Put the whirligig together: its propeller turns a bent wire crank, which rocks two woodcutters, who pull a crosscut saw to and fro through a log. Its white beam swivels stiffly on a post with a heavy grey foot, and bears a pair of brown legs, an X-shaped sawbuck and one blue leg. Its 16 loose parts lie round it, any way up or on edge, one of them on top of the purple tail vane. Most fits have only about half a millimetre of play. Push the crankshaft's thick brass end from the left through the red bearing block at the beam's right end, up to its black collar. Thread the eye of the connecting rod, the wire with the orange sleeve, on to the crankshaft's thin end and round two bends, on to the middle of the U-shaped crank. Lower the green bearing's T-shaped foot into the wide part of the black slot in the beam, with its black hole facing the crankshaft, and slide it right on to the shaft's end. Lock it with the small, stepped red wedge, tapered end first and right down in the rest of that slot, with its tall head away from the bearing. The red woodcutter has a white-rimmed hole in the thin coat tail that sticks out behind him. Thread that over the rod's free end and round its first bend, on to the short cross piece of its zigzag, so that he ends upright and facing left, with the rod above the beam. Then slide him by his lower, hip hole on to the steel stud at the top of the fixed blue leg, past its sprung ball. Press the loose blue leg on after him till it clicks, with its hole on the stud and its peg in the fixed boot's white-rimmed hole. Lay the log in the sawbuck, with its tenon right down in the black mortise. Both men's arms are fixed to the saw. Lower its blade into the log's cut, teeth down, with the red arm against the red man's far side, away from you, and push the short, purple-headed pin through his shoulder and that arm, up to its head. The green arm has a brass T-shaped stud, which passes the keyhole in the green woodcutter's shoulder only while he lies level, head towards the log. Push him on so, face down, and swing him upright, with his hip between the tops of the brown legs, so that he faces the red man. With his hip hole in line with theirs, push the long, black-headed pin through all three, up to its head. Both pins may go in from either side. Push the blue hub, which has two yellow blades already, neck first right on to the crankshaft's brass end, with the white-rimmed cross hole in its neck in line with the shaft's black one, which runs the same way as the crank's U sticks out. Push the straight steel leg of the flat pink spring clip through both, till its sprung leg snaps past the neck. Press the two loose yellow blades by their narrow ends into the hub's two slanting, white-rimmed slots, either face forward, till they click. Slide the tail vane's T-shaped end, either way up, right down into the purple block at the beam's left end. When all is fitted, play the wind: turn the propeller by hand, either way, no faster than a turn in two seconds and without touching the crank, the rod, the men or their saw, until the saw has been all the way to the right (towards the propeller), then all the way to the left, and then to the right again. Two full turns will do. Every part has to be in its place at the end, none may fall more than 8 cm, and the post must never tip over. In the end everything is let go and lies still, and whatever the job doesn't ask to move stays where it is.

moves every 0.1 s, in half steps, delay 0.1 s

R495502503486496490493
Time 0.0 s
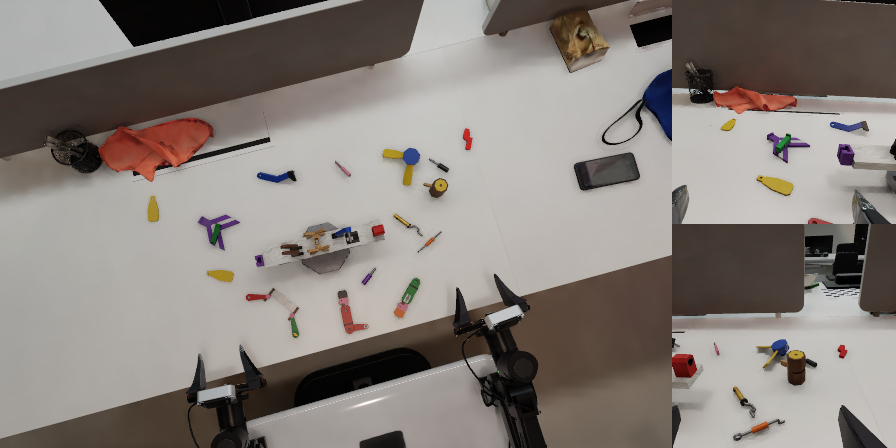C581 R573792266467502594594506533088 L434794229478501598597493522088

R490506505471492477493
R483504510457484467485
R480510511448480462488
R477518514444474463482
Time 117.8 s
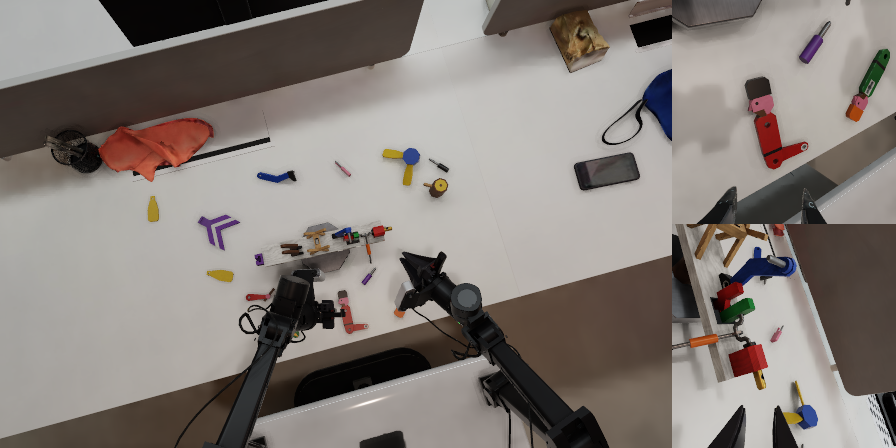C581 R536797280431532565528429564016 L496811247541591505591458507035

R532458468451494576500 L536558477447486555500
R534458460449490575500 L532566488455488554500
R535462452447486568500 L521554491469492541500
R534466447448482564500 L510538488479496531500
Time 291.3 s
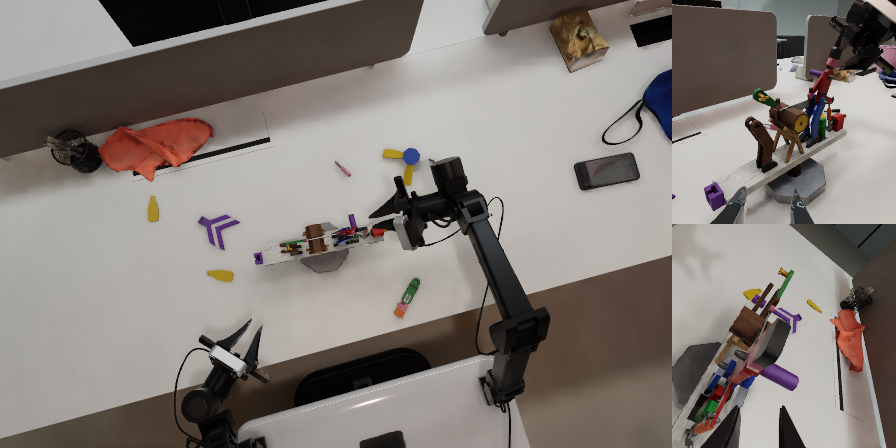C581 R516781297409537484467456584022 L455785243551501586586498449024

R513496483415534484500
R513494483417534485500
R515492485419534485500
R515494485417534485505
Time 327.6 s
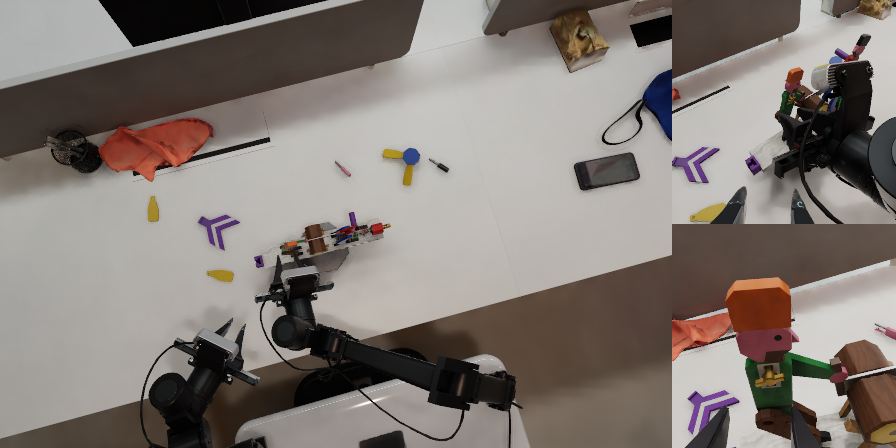C581 R468790279475526593594529517034 L449761243538542582591499459024

R504490485
R505490489
R504492495
R503494497
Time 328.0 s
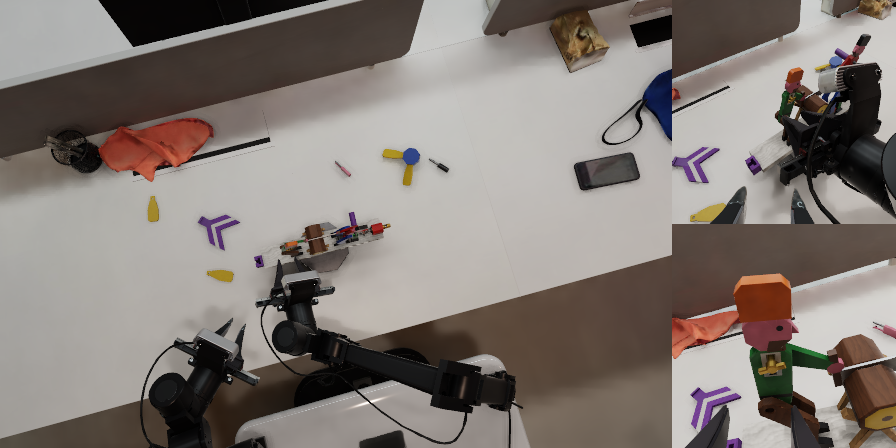C581 R469790277475526593594529517034 L449761243538542582591499459024

R501494498
R501494498
R501494498
R501494498
R501496498
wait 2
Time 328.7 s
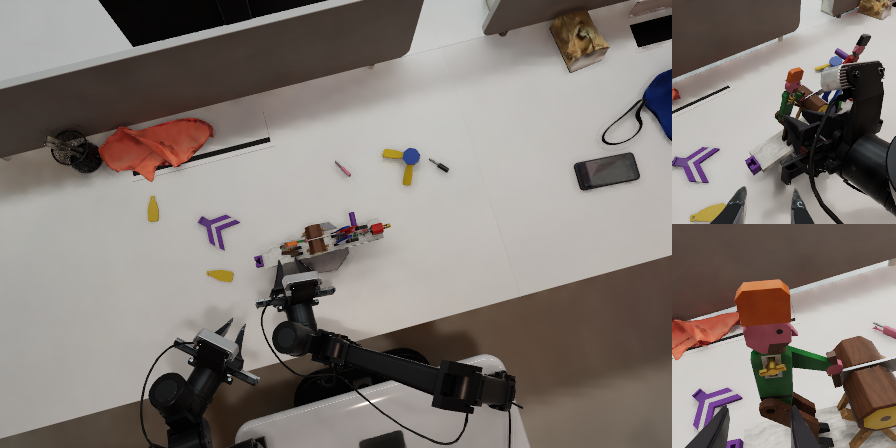C581 R469789277475526593594529517034 L449761243538542582591499459024

hold
R502500501499492483500
R503500503498484464500
R505502504495474446500
R509504505494470440500
R514506502493466436500
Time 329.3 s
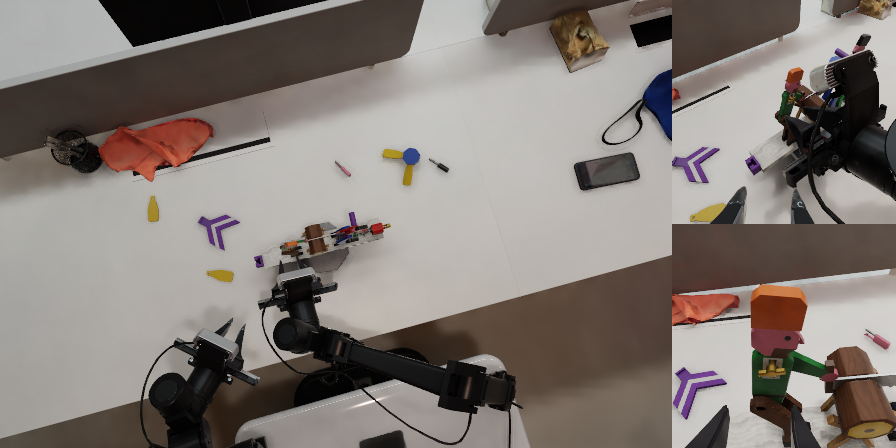C581 R470789278472536589596505528034 L449761243538542582591499459024

R517508499492464433500
R527504501490460433500
R536500504489458430500
R544480527491464445500
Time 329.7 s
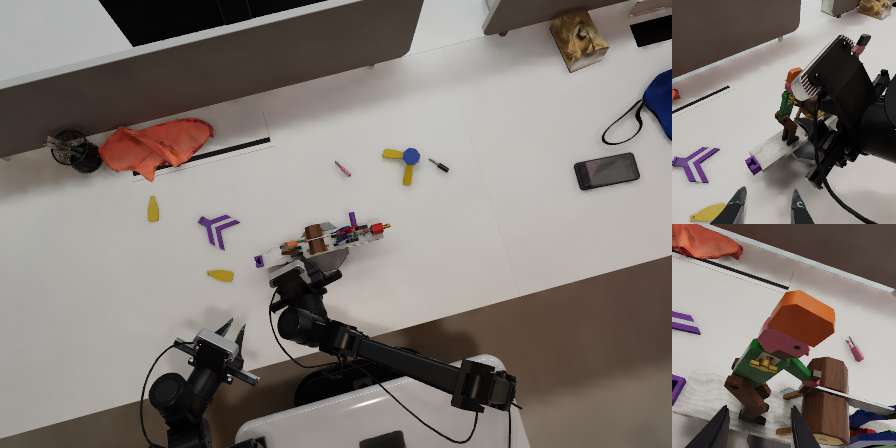C581 R475789278471552580582470549034 L449761243538542582591499459024

R549464547495472459500
R547452561498484477500
R543448566501492488500
R549440570502494492500
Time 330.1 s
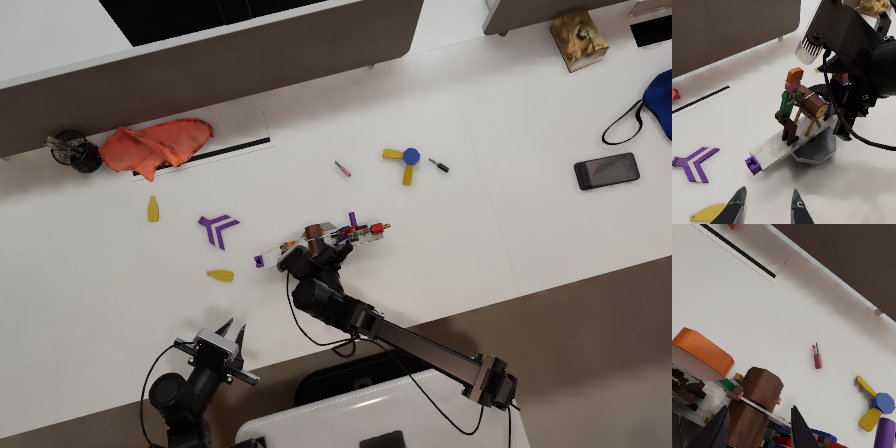C581 R485780289473558577570457557034 L449761243538542582591499459024

R557430577504496495500
R572418583507496496496
R580416583508496494500
R581428581506494493500
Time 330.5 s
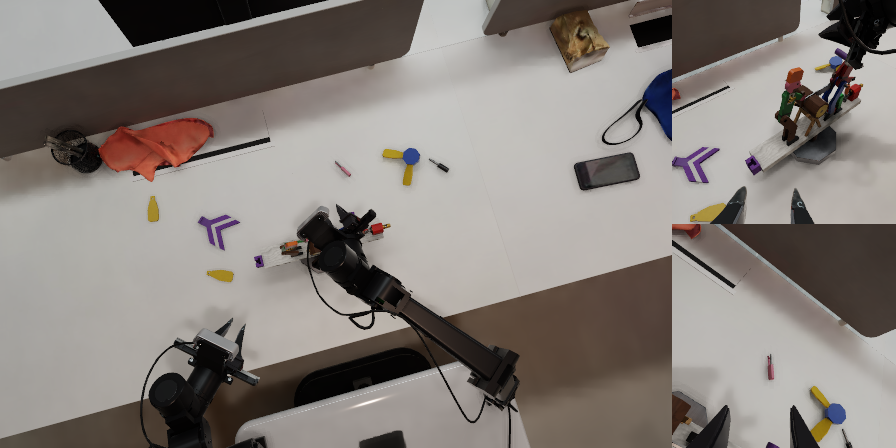C581 R499765305475556579569453555031 L449761243538542582591499459024

R575444580504492493500
R557486577500488494500
R537520575495486495500
R523554565488484492500
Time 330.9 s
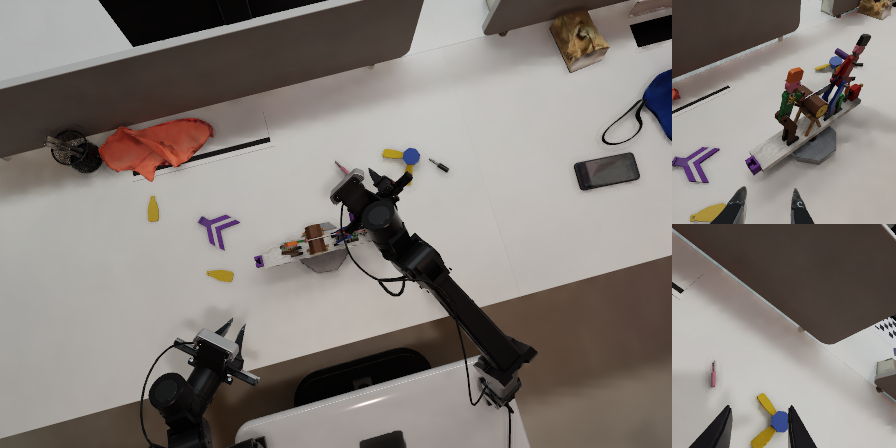C581 R512759320474555580566450556031 L449761243538542582591499459024

R525560557486486492500
R541570560483488493500
R554582567481488493500
R569596570477488493500
